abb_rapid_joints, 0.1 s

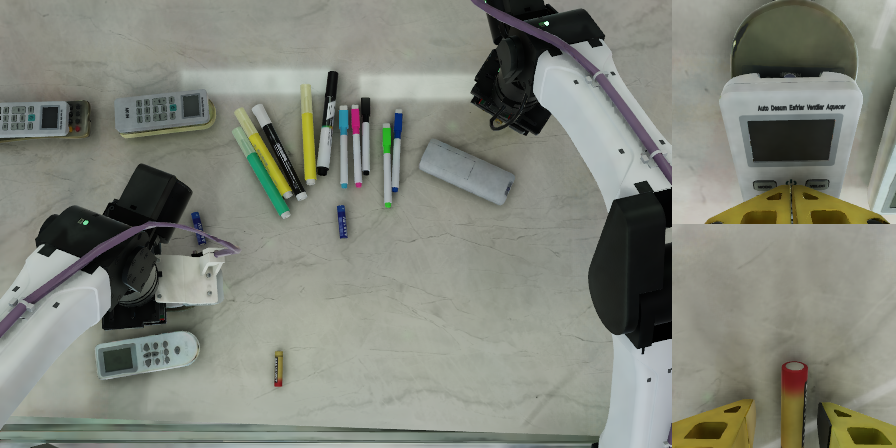R joints 13 136 110 -57 7 46, 474 -218 13, 13 -9 -99, -55 -83 1, 27. L joints -22 90 54 -59 -11 62, 228 248 54, -3 21 -98, -100 -9 1, 0. Camera 151 -1 847, 20 1 -98, 0 -100 -1
T_ROB_R: MoveAbsJ [13.1,135.9,110.0,-57.5,6.8,46.0], vmax, fine, tool0;
T_ROB_R: g_MoveTo 26.8;
T_ROB_L: MoveAbsJ [-21.6,90.4,54.4,-59.1,-10.8,62.5], vmax, fine, tool0;
T_ROB_L: g_MoveTo 0.0;

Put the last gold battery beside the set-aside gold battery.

T_ROB_R: g_MoveTo 27.7;
T_ROB_L: MoveAbsJ [-21.5,91.9,52.4,-55.8,-10.4,62.1], vmax, fine, tool0;
